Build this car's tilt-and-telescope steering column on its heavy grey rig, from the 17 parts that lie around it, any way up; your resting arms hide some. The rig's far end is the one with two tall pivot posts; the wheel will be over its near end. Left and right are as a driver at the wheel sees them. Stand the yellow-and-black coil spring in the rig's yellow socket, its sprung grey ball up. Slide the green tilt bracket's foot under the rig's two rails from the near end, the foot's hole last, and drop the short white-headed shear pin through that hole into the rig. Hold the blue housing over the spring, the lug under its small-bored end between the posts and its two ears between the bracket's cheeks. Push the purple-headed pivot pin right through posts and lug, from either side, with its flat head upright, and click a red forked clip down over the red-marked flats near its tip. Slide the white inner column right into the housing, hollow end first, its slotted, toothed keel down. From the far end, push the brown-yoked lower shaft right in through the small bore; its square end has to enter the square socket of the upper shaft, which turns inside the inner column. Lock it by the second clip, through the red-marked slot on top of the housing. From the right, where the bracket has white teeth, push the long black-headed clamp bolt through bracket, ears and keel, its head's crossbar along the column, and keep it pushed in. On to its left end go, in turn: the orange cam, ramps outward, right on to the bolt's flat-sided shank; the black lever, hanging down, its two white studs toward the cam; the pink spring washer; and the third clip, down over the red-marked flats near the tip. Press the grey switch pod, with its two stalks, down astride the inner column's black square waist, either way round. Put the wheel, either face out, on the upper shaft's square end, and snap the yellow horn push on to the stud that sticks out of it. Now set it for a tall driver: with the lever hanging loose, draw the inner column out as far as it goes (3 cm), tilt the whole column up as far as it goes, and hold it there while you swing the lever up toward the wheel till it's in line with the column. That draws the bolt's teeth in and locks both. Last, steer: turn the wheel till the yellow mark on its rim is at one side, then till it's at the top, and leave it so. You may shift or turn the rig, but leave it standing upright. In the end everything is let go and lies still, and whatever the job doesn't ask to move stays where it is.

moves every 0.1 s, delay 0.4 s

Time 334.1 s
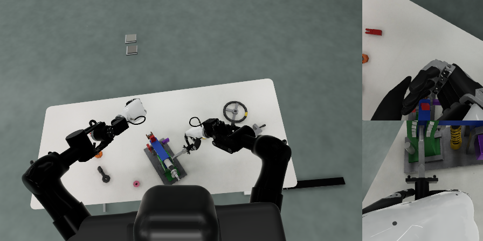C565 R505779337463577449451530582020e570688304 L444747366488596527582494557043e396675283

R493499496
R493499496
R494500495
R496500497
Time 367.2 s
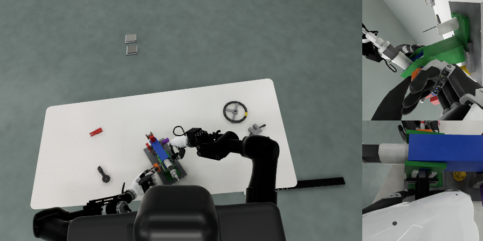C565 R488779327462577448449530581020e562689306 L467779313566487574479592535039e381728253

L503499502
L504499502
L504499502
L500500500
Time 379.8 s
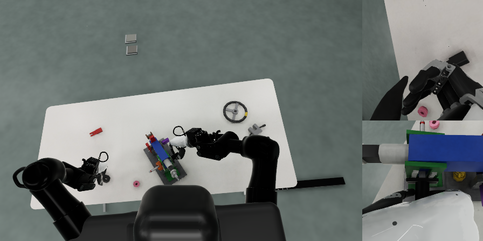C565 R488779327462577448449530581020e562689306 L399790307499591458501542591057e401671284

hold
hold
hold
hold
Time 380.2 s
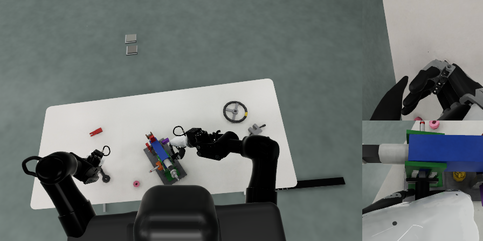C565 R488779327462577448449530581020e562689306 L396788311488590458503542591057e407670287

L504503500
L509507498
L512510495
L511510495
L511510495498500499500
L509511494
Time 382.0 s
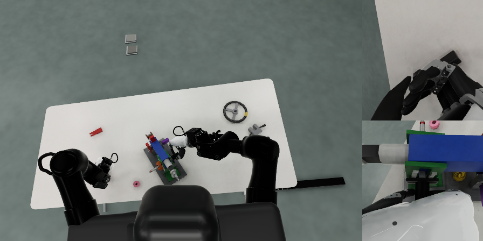C565 R488779327462577448449530581020e562689306 L403800307488590458503543590036e411679293

L503472499
L514460502
L527456503
L534456503
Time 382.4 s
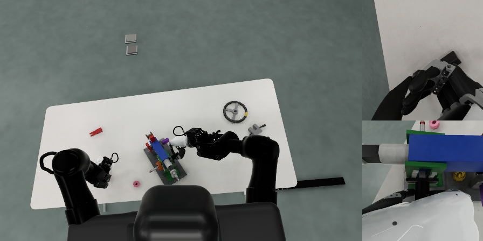C565 R488779327462577448449530581020e562689306 L404798306488589457503544590036e413676292

L535457503e527462483
L535457503e530463480
L537457504502502501490
L535457503
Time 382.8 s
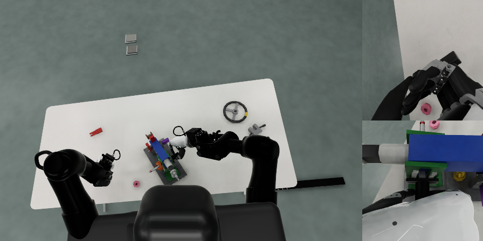C565 R488779327462577448449530581020e562689306 L413782305490589456502544590036e417663287

L533458502
L518475503
L504491504
hold
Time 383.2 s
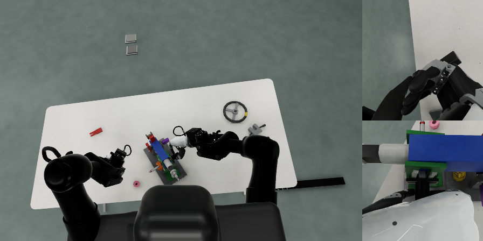C565 R488779327462577448449530581020e562689306 L426767305490589456502544590036e425652280

hold
hold
hold
L503502497498500498490e496501501
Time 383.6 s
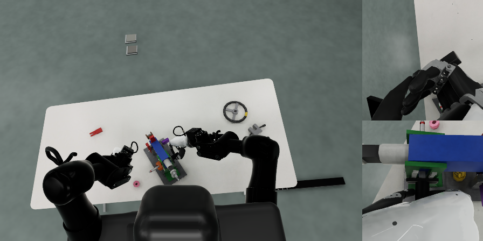C565 R488779327462577448449530581020e562689306 L433759305489590458503543590036e428646274

L512509488495500493490e486505505
L526515475491498485490e472512508
L536517464487496478490e459518510
L544514458485494473490e450525508
L548506458485492471490e444532504
L548495461485490469490e440537497
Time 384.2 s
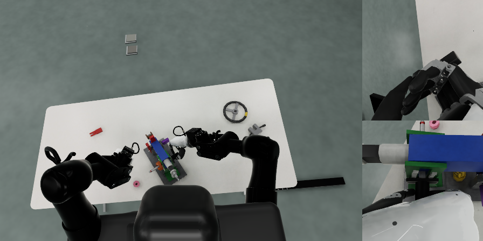C565 R488779327462577448449530581020e562689306 L438762301497588452507548587036e422649275

L543486468486488468490e440540487
L535479477488486470490e444540478
L526475486491484473490e451538471
L517474493493484476490e458533465
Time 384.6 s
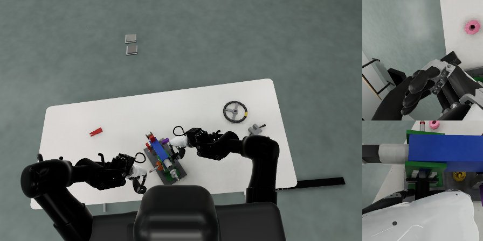C565 R488779327462577448449530581020e562689306 L458763284534570437523559577036e403659276

L509476499495485481490e467527464
L502481502497486486490e476520466
L498487502497489490490e484513472
L498492502499493494490e491508483
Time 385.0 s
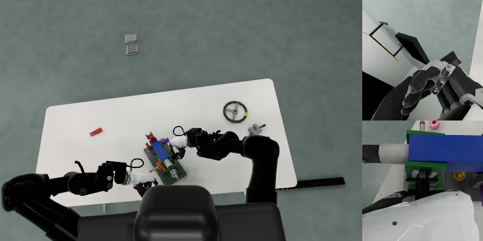C565 R488779327462577448449530581020e562689306 L471753278568541439532558575036e384673268

L499497501499497497490e496503492
hold
hold
hold
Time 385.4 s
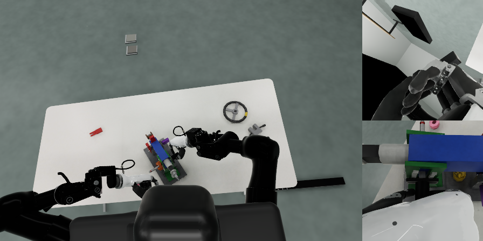C565 R488779327462577448449530581020e562689306 L471747278581528449530555578036e376680258

hold
Le500501499
L503499501500498498490e499503499
L505498502500497496490e498505499
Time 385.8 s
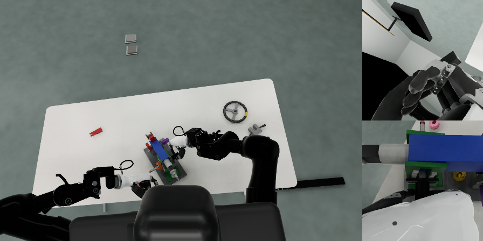C565 R488779327462577448449530581020e562689306 L471747279582527449530555578036e375680257

L507497504499496493490e498508499
L509496506499494492490e497511498
L509496508499492491490e496514497
L508495507498491489490e496515495
L507495510498490488490e496516494
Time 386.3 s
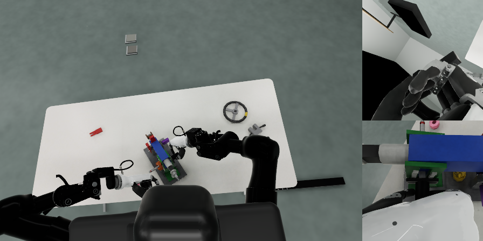C565 R488779327462577448449530581021e562689306 L473745280585522452531554579036e375682256

L505495513498489488490e496517493
L501497514498487489490e496518491
L498498516499485489490e496517488
L494498516499484489490e496517486
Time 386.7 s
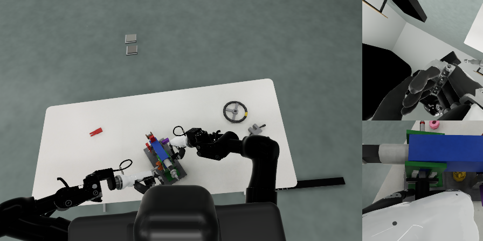C565 R488779327462577448449530581021e562689306 L477742284593508463529549583036e373688255

L490499516499484490490e496515484
L486502516499484491490e497514483
L483504516500483492490e497512483
L479506514500483494490e498510482
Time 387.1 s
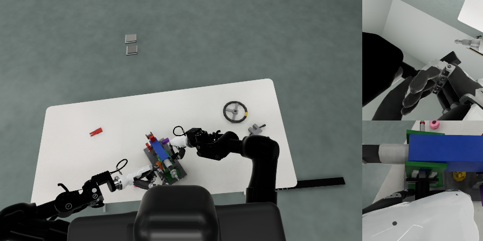C565 R488779327462577448449530581021e562689306 L477738293598492483519543588036e372695251

L476507512500484496490e498508480
L474509510500484497490e499506481
L474510507500484498490e499504482
L475510505501486500490e500503483
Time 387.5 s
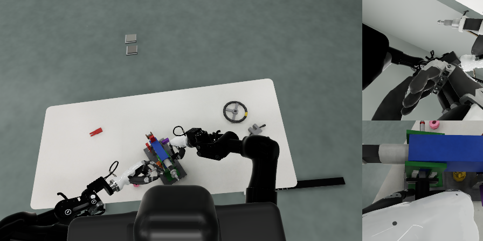C565 R488779327462577448449530581021e562689306 L471737300598480506503539592036e370699244

L476509502501487501490e500501484
L477509501501488501490e500500486
L480508499500491501490e501499488
L483507499500492502490e501499490
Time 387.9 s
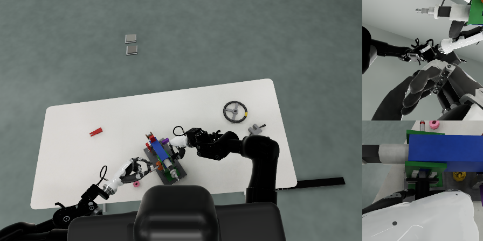C565 R488779327462577448449530581021e562689306 L460739305594476526483535592036e370701237

L486507498500493502490e501499492
L490504498500496501490e500499495
L494503499e500499497
L497502500e500500499
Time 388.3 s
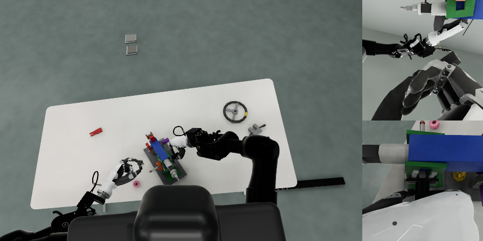C565 R488779327462577448449530581021e562689306 L452740306590477538471533590036e370701233

hold
hold
hold
hold
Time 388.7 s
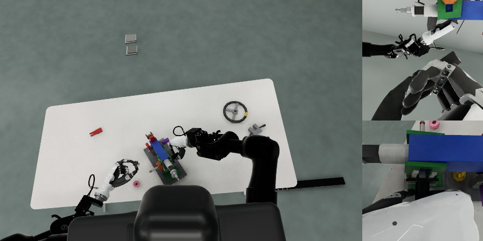C565 R488779327462577448449530581021e562689306 L449742306588478542466532588036e370701230

L499508501498498499490e501508499
L496529503492495494490e504525496
L496554502485491488490e509545491
L500570498480488484490e516556487
L508573492479488483490e523557484
L514563488482490484490e525548484
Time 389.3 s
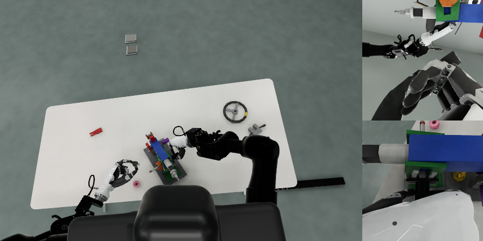C565 R488779327462577448449530581021e562689306 L448747307586478546464537586036e371706229

L513540490488493489490e519531488
L508516495495497495490e509514495
L504503499
hold
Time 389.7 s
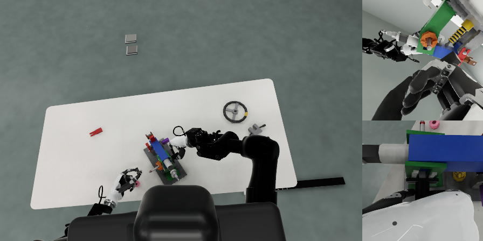C565 R488779327462577448449530581021e562689306 L448775304572477565462566565036e377723225

hold
hold
hold
hold
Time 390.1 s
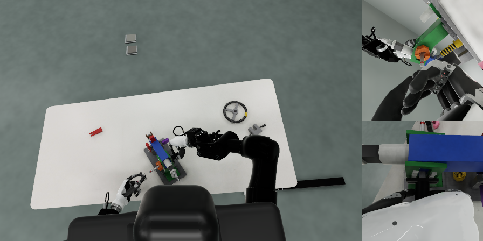C565 R488779327462577448449530581021e562689306 L450780303570477568464571561036e380729223

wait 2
L501500501500501500490
L503500501499502500490
L503500501
L503499501499502500490
L503500501
L503500502
L503500502
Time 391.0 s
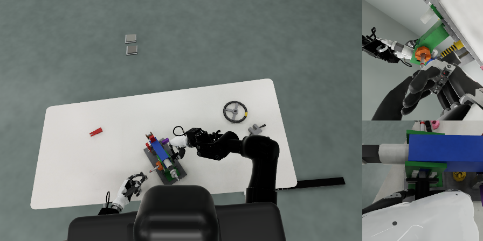C565 R488779327462577448449530581021e562689306 L451779303570477567465571561036e380729223

L504500502
L504500502
L504499502
L504499502
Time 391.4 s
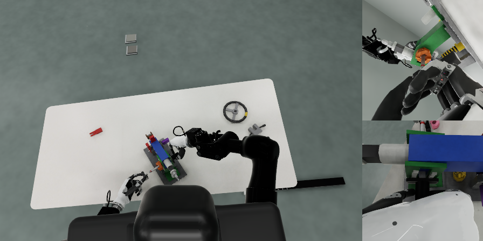C565 R488779327462577448449530581021e562689306 L452779304571478567465571561036e380729224

L504500502
L504500502
L504500502
L504500502e504504496
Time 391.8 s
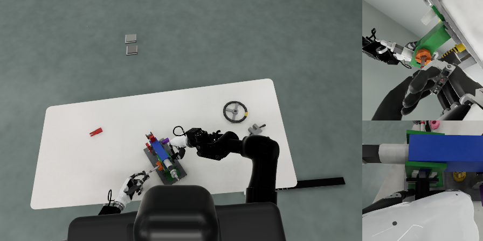C565 R488779327462577448449530581021e562689306 L454779305571478567465571561036e381730225

L504500503e504505495
L504501501
L503501501
L502500501
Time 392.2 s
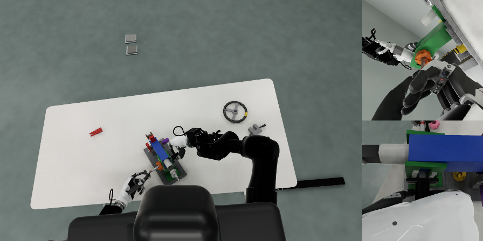C565 R488779327462577448449530581021e562689306 L455779306572478566465571561036e382732225

L502500501
L502500501
L503500501
L503500501
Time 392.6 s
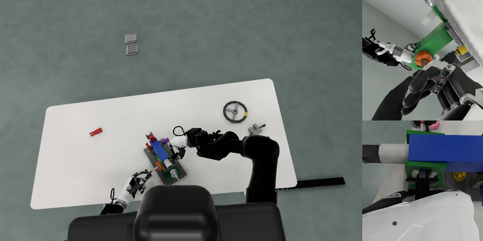C565 R488779327462577448449530581021e562689306 L456779306571478566466571561036e383733224

L502500501
L502500501e504503495
L502500501e505504494
L503501500
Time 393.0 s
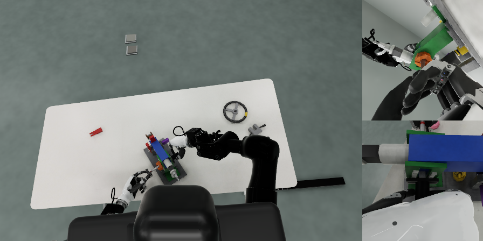C565 R488779327462577448449530581021e562689306 L457779307571478567465571561036e383734224

L503501500
L502500501
L503500502
L504500502
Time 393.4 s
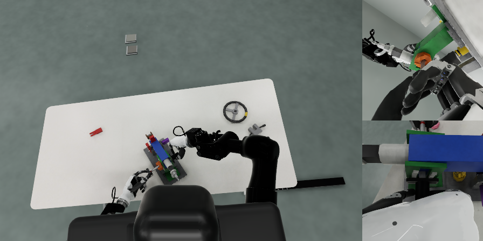C565 R488779327462577448449530581021e562689306 L458779307571478566465571561036e384735223

L504500502
L504500502
L503500502e506505495
L503500502e506505494
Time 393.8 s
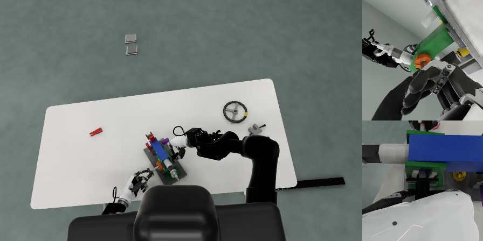C565 R488779327462577448449530581021e562689306 L459779308571478566466571561036e385736223

L504500502
L504500502
L504500502
L504500502
